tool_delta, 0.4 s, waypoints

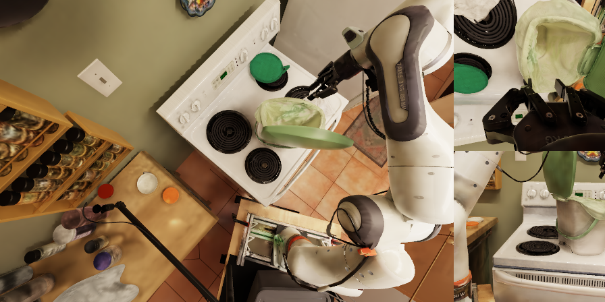R 321 596 335, -39 91 -16, -27 -28 -92, 50. Camera 897, 0 98 18, 100 0 0

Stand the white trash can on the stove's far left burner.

R510468515513510486500
